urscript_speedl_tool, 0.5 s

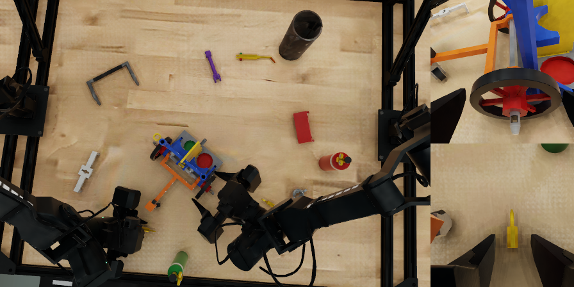R -177 741 -113, 50 86 -10, -21 1 -98, 29. L -19 719 -16, -74 49 45, 62 26 74, 79. Camera 756, 0 99 12, 100 0 0

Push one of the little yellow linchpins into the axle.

speedl(in_tool([-0.001, 0.000, 0.003, 0.00, 0.00, -0.02]), a=5) # right
rq_move(255) # right
speedl(in_tool([0.000, 0.000, 0.000, 0.00, 0.00, 0.00]), a=5) # left
rq_move(0) # left
